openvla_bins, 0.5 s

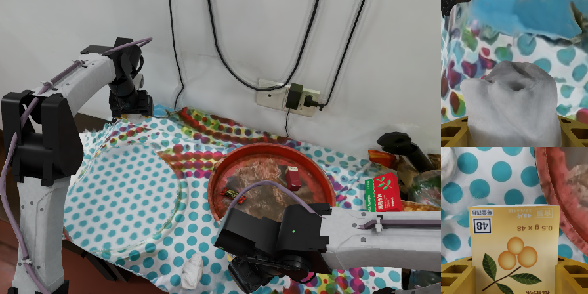R 62 240 581, -17 46 87, 77 -49 40, 45. L -248 -94 838, -4 39 92, 100 -5 6, 51. Camera 674, 0 -66 -75

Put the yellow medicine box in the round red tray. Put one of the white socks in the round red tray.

149 108 138 127 134 134 113 172 137 111 128 142 143 129
